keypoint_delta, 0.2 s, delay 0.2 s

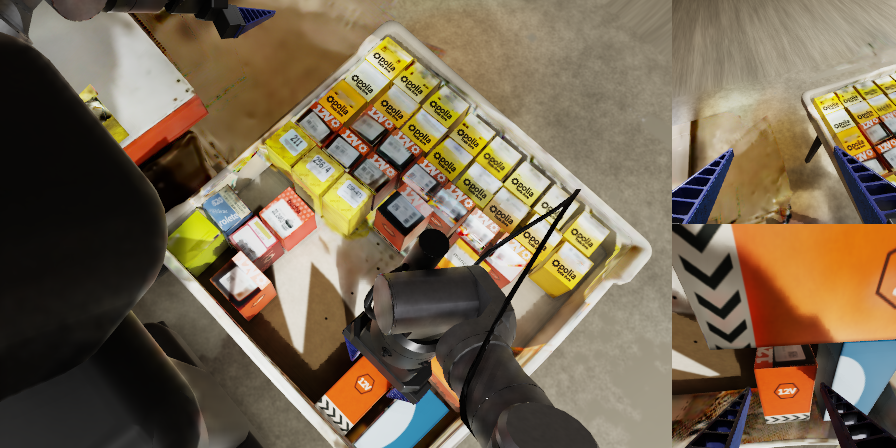R 53 1032 60, -16 97 -17, 71 -1 -71, 70. L -114 859 582, 74 56 37, 44 1 -90, 103. Camera 1104, 0 96 26, 100 0 0

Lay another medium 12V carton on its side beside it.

R437463503514505518563507575
